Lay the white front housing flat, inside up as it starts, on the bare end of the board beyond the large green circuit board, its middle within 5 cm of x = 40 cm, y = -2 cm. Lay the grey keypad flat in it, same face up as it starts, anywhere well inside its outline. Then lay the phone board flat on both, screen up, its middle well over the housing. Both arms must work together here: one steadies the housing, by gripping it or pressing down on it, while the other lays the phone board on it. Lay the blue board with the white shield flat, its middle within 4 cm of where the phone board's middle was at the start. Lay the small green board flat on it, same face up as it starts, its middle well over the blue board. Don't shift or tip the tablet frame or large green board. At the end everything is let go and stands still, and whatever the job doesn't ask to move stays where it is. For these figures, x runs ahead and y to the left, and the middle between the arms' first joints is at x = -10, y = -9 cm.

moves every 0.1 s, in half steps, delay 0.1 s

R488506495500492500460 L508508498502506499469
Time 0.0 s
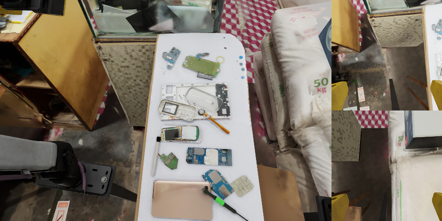C562 R620563317505587549599500488094 L423566349509589544598499482095

R478514488500486500460 L515514495503514496469
R448532472499464498473 L534530487506528495483
R420544457501446497493 L552532483513542491500
R383560440504420498500 L574542478520560486500
R362570431505402497500 L590548479524572481500
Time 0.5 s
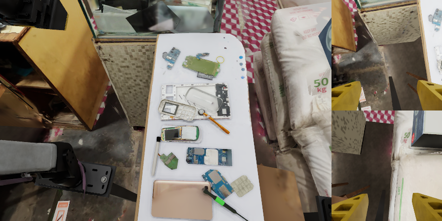C562 R611571311497588547600499509049 L428575345517590540595496468064

R349578426505390497500 L603558482527584478500
R344582426506386499500 L612562482530590476500
R353580431504392500500 L614560483534594474500
R361576433504398500500 L618558481535596471500
R373568439504406500500 L614552483535594471500
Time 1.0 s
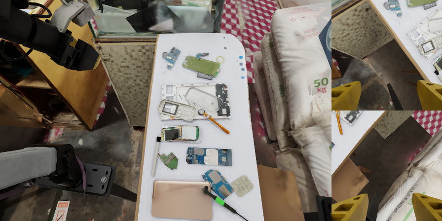C562 R584587296471589536574497567049 L444592339544584531570490429064

R380566440504412503500 L614550481535592471500
R382566439504416503500 L610552478534590469500
R379568438504416503500 L607556477531588469500
R376570437502414504500 L602556476529586469500
R375572440501414502500 L600552476529582469500
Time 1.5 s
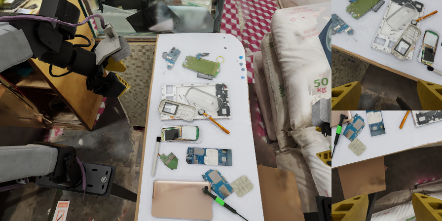C562 R560602282458590513520495598049 L463608333566575509522493403064

R376572441501416502500 L591546476527576469500
R377568439501416506500 L584544476523570470500
R392560445502426508500 L571544480520558472500
R405552449500432509500 L560546481517548476500
R434564466500450509500 L543550487512534478500
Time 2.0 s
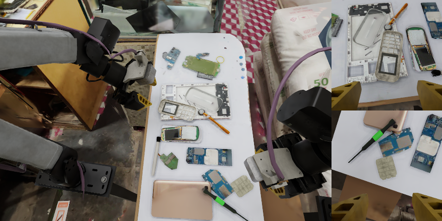C562 R537620270462592488464497593049 L479623328573567485476504403064

R455574478498466510500 L532554493509524482500
R474566488498480510500 L522544495505516484500
R487560488497486508500 L518530495504510487500
R490532489496490506500 L516508496503508487500
R492514488496492506500 L514498493499506489500
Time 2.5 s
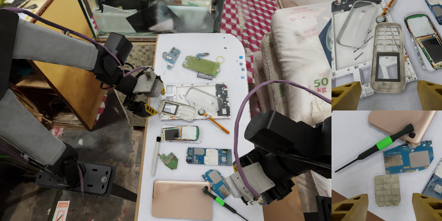C562 R532632269463592485453496588049 L482632328573566482468509406064

R495504487496494504500 L512494489496506488500
R501504484494494501500 L511494486495506489500
R506506481493494499500 L510494484493506490500
R508506480492494497500 L507496483492506493500
R509506482492496497500 L505496484493504495500
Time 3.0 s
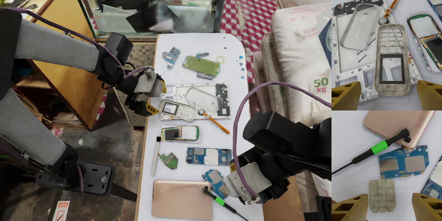C562 R530632270460590485452493587049 L483632329575564482467511406064

R506506486494496496500 L504496489494502496500
R506506490 L503498492
R505504493 L499500494
R505502497
hold
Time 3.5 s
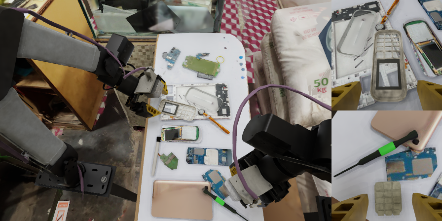C562 R531633268461590482450496587049 L484632327576562479466510406064

hold
hold
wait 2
L502510504501500502500
L503518505502500504500
L504528507503502505500
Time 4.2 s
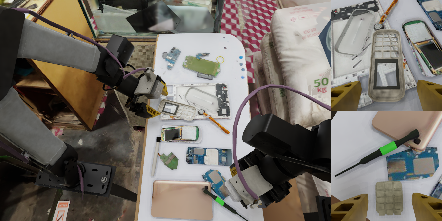C562 R531633268461590482450496586049 L484632327576562478466509406064

L504530509505502506500
L504522512507500505500
L503512514509500504500
L500508513507498505500
L496510511507498505500
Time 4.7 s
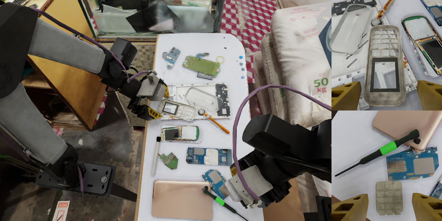C562 R531633268461590482450496586049 L484635327575562477465508407064

L496508511504498504500
L498508510504498504500
L497508508
L499504507
L500502504
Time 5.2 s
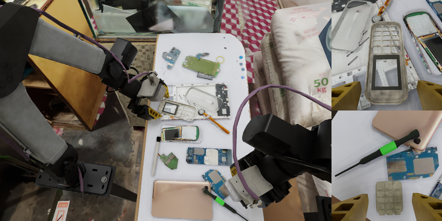C562 R531633268461590482450496586049 L484636328574564479465509407064

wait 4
R499506503
R501514502
R501524502
R503534501
R501536502
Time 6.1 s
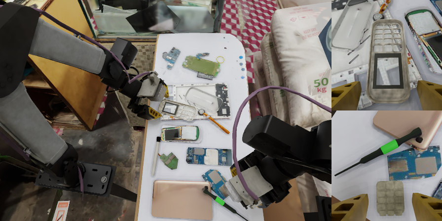C562 R532635267462591481450497586049 L484637328574564479465509407064

R497530504
R494522505
R492518506
R496516504
R499518503500502500500
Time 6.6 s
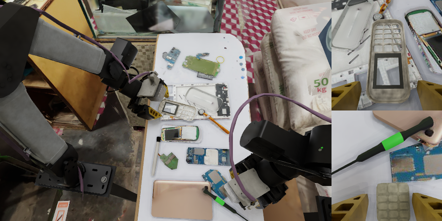C562 R532639267462591481449497586049 L484637328574564479465509407064

R503518501499502498500
R503518501498502496500
R504518500497502495500
R506518499497502495500
R506518499497502495500
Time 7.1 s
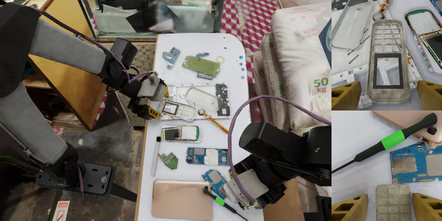C562 R532640267463591481449497586049 L484637328574564479465509407064

R506518499497502495500
R509518500497502495483 L500498500500500500482
R509518500496502493483 L500498500500500500482
R510518497496502493491 L500498500500500500490
R513518498498500492500 L500498500500500500495
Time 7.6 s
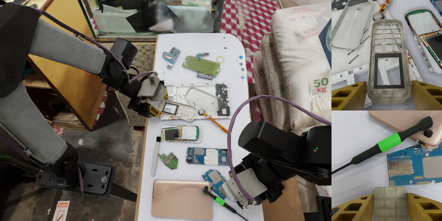C562 R531640268461590481450497586035 L484637328574564479465509407051

R511516499498500492500 L500498500500500500495
R511516499498500492500 L500500500500500500495
R505500502502502499507 L500486500500500500505
R498484505504502504500 L499474498
R498472505504502504500 L500452504
R497460504504502504500 L501430511
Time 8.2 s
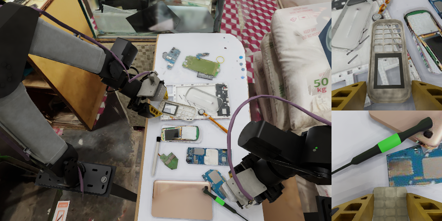C562 R531640268461590481449496586035 L484636327573564478465508407050

R496436509504504504500 L507426528
R492418515504504504500 L511434539
R488416542504510507500 L518456563
R489428564504514507500 L525472581498498501500
R498454598501522506500 L538488615
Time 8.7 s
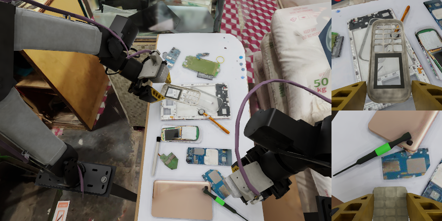C562 R530630271458589484452494588035 L488624336574564480465511407050

R497468618500524509500 L542492638496496502500
R494476644497528513500 L547488655498494501500
R485476657499528516500 L545484656498494501500
R480470665501530520500 L542490640496494500500
R476466666502530521500 L537500627492494502500
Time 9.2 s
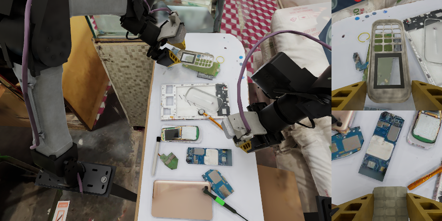C562 R532626299453588494474493596035 L501620367575564483467514407050

R477466668502530521500 L532526596488494504500
R476466671502530521500 L533548575487496505500
R479468672502532521500 L524558548487496505500
R481468671502534521500 L522558534488496504500
R482470668499536521500 L511552517491498504500
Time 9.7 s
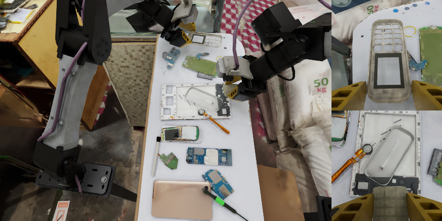C562 R530623335445583507497489599035 L509626388576563484469512406050

R482470668499538521500 L508544512
R484472651496536520500 L504528504
R487476634496532518500 L501518502
R485486608494524514500 L501510502
R481494595495520512500 L499508503
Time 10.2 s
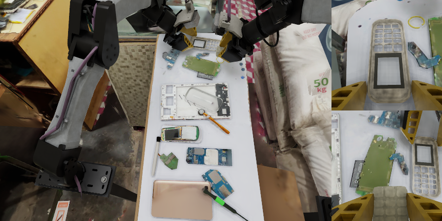C562 R528619367441578522521488597035 L511632389575564482469509405050

R474506573494512510500 L499508503
R471516562493508508500 L499508503
R476522546494504505500 L499508503
R481526534495502503500 L499508503
R489524514495502503500 L499506503
